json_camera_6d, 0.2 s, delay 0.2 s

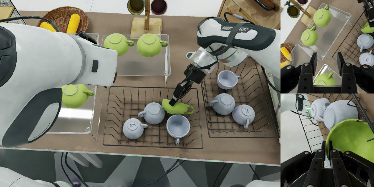R 128 35 832, -57 79 23, 41 3 91, 8. L -86 -88 558, 22 -15 96, 54 84 1, 39. Camera 855, -3 -48 -88
{"right": {"position": [0.128, 0.035, 0.832], "rotation": [-0.715, -0.611, 0.341, 0.411, 0.028, 0.911], "gripper": 0.008}, "left": {"position": [-0.086, -0.088, 0.558], "rotation": [0.813, -0.517, -0.267, 0.538, 0.843, 0.007], "gripper": 0.039}}

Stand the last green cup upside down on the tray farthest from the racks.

{"right": {"position": [0.126, 0.023, 0.806], "rotation": [-0.733, -0.598, 0.325, 0.395, 0.015, 0.918], "gripper": 0.000}, "left": {"position": [0.051, -0.076, 0.532], "rotation": [0.934, -0.081, -0.347, 0.207, 0.915, 0.346], "gripper": 0.038}}
